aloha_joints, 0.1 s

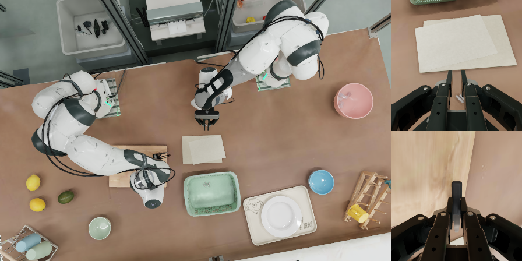R joints 24 27 8 -117 17 113 113, 345 -218 64, -58 4 -82, -82 2 58, 12. L joints -81 14 8 -141 86 143 -140, 241 71 78, 69 -12 -71, -21 -98 -3, 16. Camera 344 -4 1380, -7 1 -100, 18 98 0
[-1.418, 0.246, 0.140, -2.464, 1.502, 2.498, -2.439, 0.18, 0.417, 0.467, 0.142, -2.034, 0.302, 1.968, 1.965, 0.14]

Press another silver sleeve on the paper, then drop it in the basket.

[-1.497, 0.195, 0.097, -2.564, 1.720, 2.434, -2.636, 0.18, 0.417, 0.467, 0.142, -2.034, 0.302, 1.968, 1.965, 0.00]
